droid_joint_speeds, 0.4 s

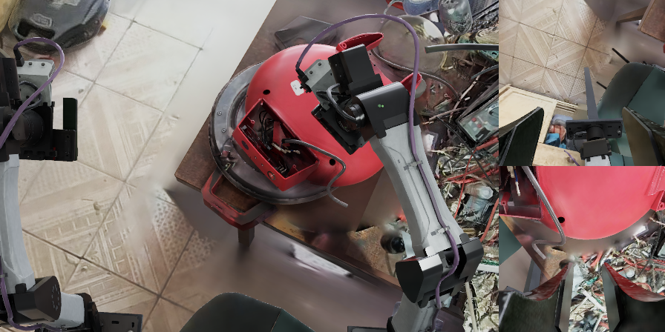R joints 24 104 116 -80 2 -24, 351 -179 250, 35 12 -93, 71 -68 19, 31. L joints 10 86 109 -88 6 10, 273 347 306, 44 -3 -90, -2 -100 3, 87. Camera -120 -18 1306, 35 2 -94, 6 -100 0

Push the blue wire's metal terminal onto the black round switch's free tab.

[0.30, 0.18, 0.07, 0.07, 0.08, -0.14, 0.84, 0.00, 0.00, 0.00, 0.00, 0.00, 0.00, 0.00]
